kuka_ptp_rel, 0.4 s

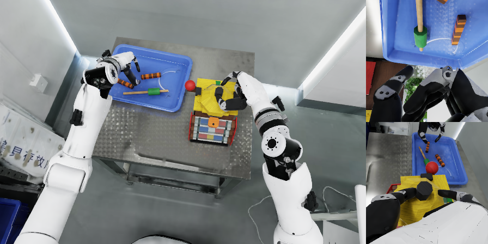R joints -57 -20 22 -98 27 45 47, 582 -77 229, 22 76 -61, 97 -11 21, 33, tips -5 109 213, -5 159 205, -15 117 145, -33 120 143, -51 125 142. L joints -69 8 -15 -57 -67 32 -63, 662 207 109, 21 -67 -71, 95 30 0, 37, tips 86 96 177, 88 163 182, 74 120 126, 90 120 117, 107 125 111. Camera 220 -48 799, 40 9 -91, 21 -98 0

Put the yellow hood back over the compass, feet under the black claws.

R: PTP_REL {A1 -0.23, A2 2.04, A3 -1.79, A4 2.34, A5 2.71, A6 -2.23, A7 1.57}
R: GRIP(39.4)
L: GRIP(40.6)
